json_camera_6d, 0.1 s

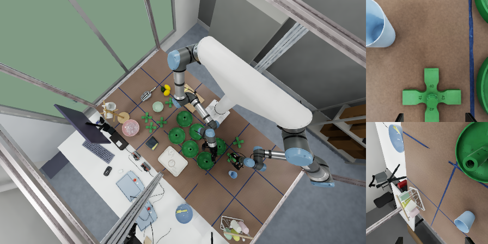R 310 362 1149, 26 89 36, 39 -44 81, 88. L 580 409 1358, -1 18 98, -72 -69 12, 88. Camera 1503, 0 -17 -98
{"right": {"position": [0.310, 0.362, 1.149], "rotation": [-0.882, 0.067, 0.466, 0.393, -0.441, 0.807], "gripper": 0.088}, "left": {"position": [0.580, 0.409, 1.358], "rotation": [-0.697, 0.705, -0.132, -0.717, -0.687, 0.117], "gripper": 0.088}}

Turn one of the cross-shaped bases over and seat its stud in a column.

{"right": {"position": [0.310, 0.362, 1.149], "rotation": [-0.883, 0.068, 0.465, 0.392, -0.440, 0.808], "gripper": 0.088}, "left": {"position": [0.580, 0.409, 1.358], "rotation": [-0.697, 0.705, -0.132, -0.717, -0.687, 0.118], "gripper": 0.083}}
